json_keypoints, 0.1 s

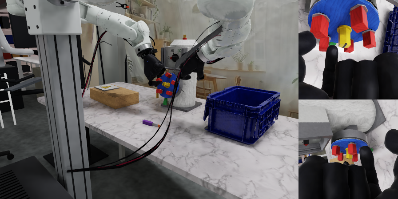R 481 -203 207, 57 4 -82, 5 -100 -1, 27, tips -16 -138 197, -5 -168 191, -30 -138 94, -13 -136 83, 2 -128 80. L 475 2 174, 67 32 -67, -15 -82 -55, 26, tips -33 150 185, -22 173 181, -29 139 86, -18 136 76, 1 130 70. Camera -291 -662 371, 70 65 -29, 68 -73 0
{"right": {"points": [412.0, -206.9, 304.7, 479.6, -178.9, 206.8, 482.1, -226.3, 206.4], "thumb": [-16.5, -138.0, 197.1], "index": [-5.0, -167.9, 190.7], "middle": [-29.8, -137.5, 94.4], "ring": [-13.3, -136.4, 82.5], "little": [1.9, -128.4, 80.1]}, "left": {"points": [394.9, -36.5, 253.5, 472.1, -16.7, 160.9, 478.9, 21.1, 186.1], "thumb": [-32.7, 149.7, 185.1], "index": [-21.8, 173.0, 180.8], "middle": [-29.0, 139.0, 85.6], "ring": [-17.9, 136.0, 75.8], "little": [0.9, 130.2, 69.7]}}

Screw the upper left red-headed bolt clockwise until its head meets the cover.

{"right": {"points": [411.7, -207.3, 304.7, 479.3, -177.8, 206.7, 481.9, -227.9, 206.3], "thumb": [-16.0, -138.3, 196.9], "index": [-4.8, -167.5, 190.4]}, "left": {"points": [394.0, -11.3, 261.7, 470.1, -17.2, 165.9, 471.7, 31.0, 176.9], "thumb": [-31.9, 150.4, 184.7]}}
